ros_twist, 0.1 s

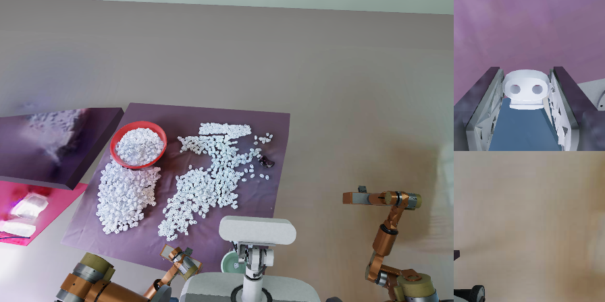R 427 -465 163, 29 -1 -96, -1 -100 0, 84. L 145 231 72, 1 1 -100, -38 -92 -1, 21. Camera 6 54 1358, 46 3 -89, 6 -100 0

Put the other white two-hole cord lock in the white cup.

right_twist: {linear: {x: 0.000, y: 0.000, z: 0.000}, angular: {x: 0.00, y: 0.00, z: 0.00}}
right_gripper: {position: 0.084}
left_twist: {linear: {x: 0.018, y: -0.005, z: 0.004}, angular: {x: 0.00, y: 0.00, z: 0.00}}
left_gripper: {position: 0.012}
